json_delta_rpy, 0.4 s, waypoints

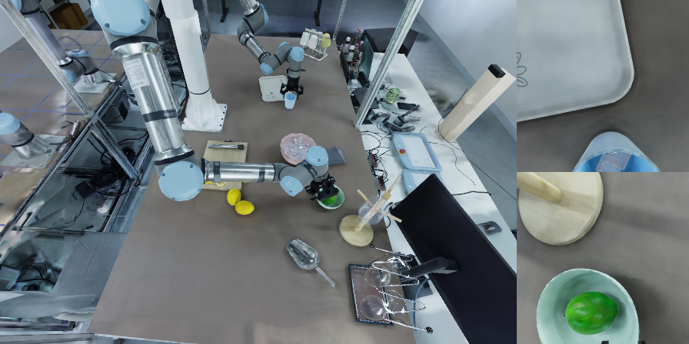R 678 -599 111, 28 10 -95, -90 -31 -30, 25. L 556 149 68, 0 0 -100, 100 -2 0, 88. Camera 418 -1145 1008, -3 58 -81, 100 7 1

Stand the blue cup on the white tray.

{"right": {"position": {"x": 0.0, "y": -0.3, "z": 0.0}, "grip": 0.29}, "left": {"position": {"x": -0.4, "y": 0.1, "z": -2.6}, "rotation": {"roll": -0.1, "pitch": -0.1, "yaw": 0.5}, "grip": 0.42}}
